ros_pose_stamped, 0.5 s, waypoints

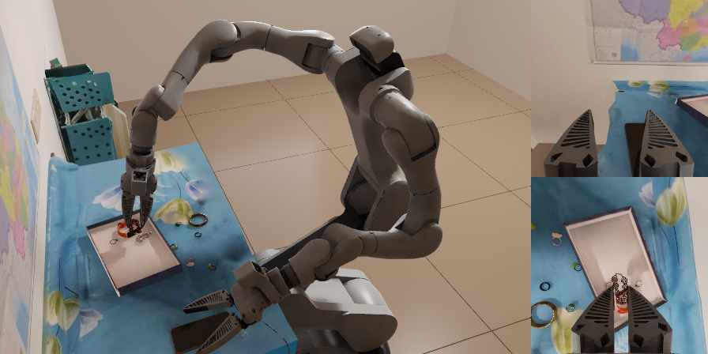R 499 -135 70, 22 5 -97, 96 -17 21, 30. L 423 336 95, 93 0 -38, 0 -100 0, 119. Base. Camera 525 1131 1060, -27 -78 -56, -94 33 0
right_pose: {position: {x: 0.4990, y: -0.1347, z: 0.0701}, orientation: {x: 0.758, y: 0.642, z: 0.101, w: 0.050}}
right_gripper: {position: 0.0304}
left_pose: {position: {x: 0.4235, y: 0.3360, z: 0.0954}, orientation: {x: -0.830, y: -0.002, z: -0.558, w: 0.002}}
left_gripper: {position: 0.1188}
base: {forward: 0.0000, left: 0.0000, turn_left: 0.000}

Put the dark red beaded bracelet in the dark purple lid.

right_pose: {position: {x: 0.5228, y: -0.1170, z: 0.0658}, orientation: {x: 0.778, y: 0.614, z: 0.121, w: 0.059}}
right_gripper: {position: 0.0261}
left_pose: {position: {x: 0.4234, y: 0.3360, z: 0.0955}, orientation: {x: -0.830, y: -0.002, z: -0.557, w: 0.002}}
base: {forward: -0.0001, left: 0.0000, turn_left: 0.000}
